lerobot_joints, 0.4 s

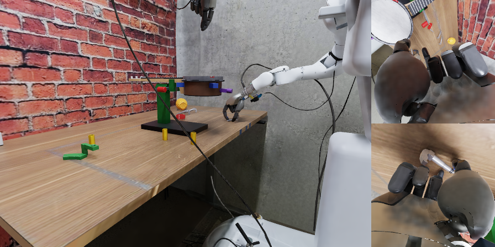R joints -77 -57 -19 -133 -41 -50 23, 423 -274 12, 0 -1 -100, -90 44 0, 30, tips -66 -143 229, -61 -180 228, -30 -140 134, -6 -137 139, 10 -146 127. L joints -30 49 58 -110 6 -36 -55, 461 6 441, 32 16 -93, 42 -91 -1, 33, tips -60 149 218, -59 192 219, -28 153 120, -7 157 116, 12 161 110. Camera 28 820 242, 52 -83 -22, -85 -53 0
{"right_j1.pos": -77.4, "right_j2.pos": -57.2, "right_j3.pos": -19.1, "right_j4.pos": -133.2, "right_j5.pos": -41.0, "right_j6.pos": -50.2, "right_j7.pos": 22.5, "right_grip.pos": 31, "right_thumb_x.pos": -65.5, "right_thumb_y.pos": -143.0, "right_thumb_z.pos": 228.6, "right_index_x.pos": -61.1, "right_index_y.pos": -180.4, "right_index_z.pos": 227.8, "right_middle_x.pos": -29.6, "right_middle_y.pos": -139.7, "right_middle_z.pos": 134.4, "right_ring_x.pos": -6.0, "right_ring_y.pos": -137.0, "right_ring_z.pos": 139.4, "right_little_x.pos": 9.6, "right_little_y.pos": -146.5, "right_little_z.pos": 127.1, "left_j1.pos": -30.0, "left_j2.pos": 48.8, "left_j3.pos": 58.4, "left_j4.pos": -110.1, "left_j5.pos": 6.4, "left_j6.pos": -36.5, "left_j7.pos": -55.2, "left_grip.pos": 35, "left_thumb_x.pos": -60.4, "left_thumb_y.pos": 149.4, "left_thumb_z.pos": 218.4, "left_index_x.pos": -59.2, "left_index_y.pos": 192.2, "left_index_z.pos": 218.9, "left_middle_x.pos": -28.0, "left_middle_y.pos": 153.2, "left_middle_z.pos": 119.8, "left_ring_x.pos": -7.5, "left_ring_y.pos": 157.1, "left_ring_z.pos": 116.2, "left_little_x.pos": 11.9, "left_little_y.pos": 161.2, "left_little_z.pos": 110.0}

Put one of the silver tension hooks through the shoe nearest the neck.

{"right_j1.pos": -78.1, "right_j2.pos": -57.2, "right_j3.pos": -18.4, "right_j4.pos": -133.0, "right_j5.pos": -40.4, "right_j6.pos": -49.6, "right_j7.pos": 21.5, "right_grip.pos": 0, "right_thumb_x.pos": -57.6, "right_thumb_y.pos": -154.8, "right_thumb_z.pos": 224.1, "right_index_x.pos": -57.0, "right_index_y.pos": -168.3, "right_index_z.pos": 223.4, "right_middle_x.pos": -29.6, "right_middle_y.pos": -139.8, "right_middle_z.pos": 134.2, "right_ring_x.pos": -6.0, "right_ring_y.pos": -137.0, "right_ring_z.pos": 139.4, "right_little_x.pos": 9.6, "right_little_y.pos": -146.5, "right_little_z.pos": 127.1, "left_j1.pos": -30.0, "left_j2.pos": 48.8, "left_j3.pos": 58.4, "left_j4.pos": -110.1, "left_j5.pos": 6.4, "left_j6.pos": -36.5, "left_j7.pos": -55.2, "left_grip.pos": 37, "left_thumb_x.pos": -60.4, "left_thumb_y.pos": 149.8, "left_thumb_z.pos": 218.3, "left_index_x.pos": -59.0, "left_index_y.pos": 191.8, "left_index_z.pos": 218.9, "left_middle_x.pos": -28.0, "left_middle_y.pos": 153.3, "left_middle_z.pos": 119.7, "left_ring_x.pos": -7.5, "left_ring_y.pos": 157.0, "left_ring_z.pos": 116.3, "left_little_x.pos": 11.9, "left_little_y.pos": 161.2, "left_little_z.pos": 110.0}
